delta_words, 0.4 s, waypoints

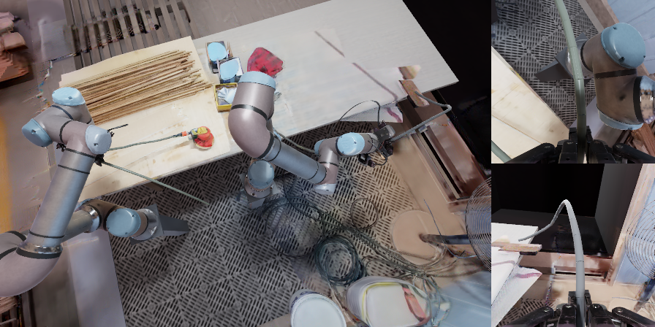R 601 953 375, 80 55 24, 34 -8 -94, 11. L -589 930 281, -14 90 -41, -37 -43 -82, 11. Camera 1247, 0 96 28, 100 0 0

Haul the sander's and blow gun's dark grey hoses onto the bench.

R up 2 away 7 tipaway 0 close 10 L left 6 up 2 away 6 tipaway 1 close 11
